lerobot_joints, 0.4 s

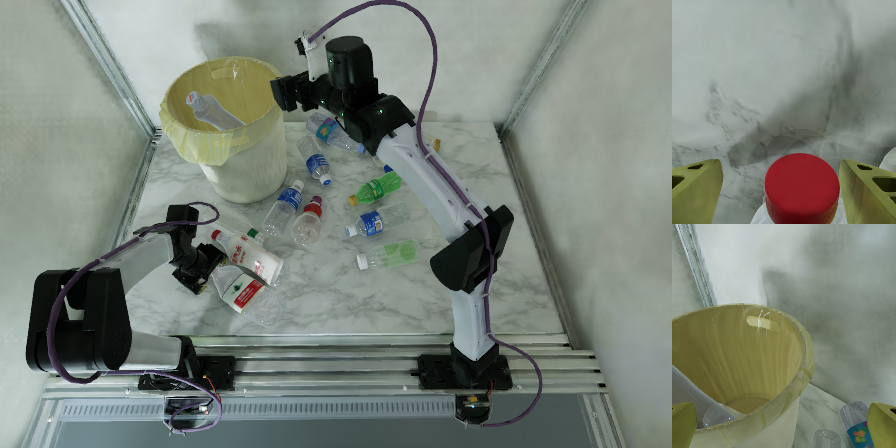R joints 38 119 130 -26 -1 2, 491 54 401, 78 58 -25, 59 -81 -3, 86. L joints 3 82 38 -39 5 -54, 233 293 17, 12 -9 -99, 80 -57 15, 59. Camera -110 -9 851, 51 -1 -86, -1 -100 1
{"right_j1.pos": 38.3, "right_j2.pos": 118.6, "right_j3.pos": 130.2, "right_j4.pos": -25.7, "right_j5.pos": -0.8, "right_j6.pos": 1.8, "right_grip.pos": 93, "left_j1.pos": 2.5, "left_j2.pos": 82.1, "left_j3.pos": 38.1, "left_j4.pos": -38.5, "left_j5.pos": 5.0, "left_j6.pos": -53.8, "left_grip.pos": 64}

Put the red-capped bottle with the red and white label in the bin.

{"right_j1.pos": 28.1, "right_j2.pos": 122.5, "right_j3.pos": 121.7, "right_j4.pos": -34.5, "right_j5.pos": -4.1, "right_j6.pos": -1.2, "right_grip.pos": 92, "left_j1.pos": 2.2, "left_j2.pos": 82.1, "left_j3.pos": 39.0, "left_j4.pos": -39.0, "left_j5.pos": 4.9, "left_j6.pos": -54.1, "left_grip.pos": 0}
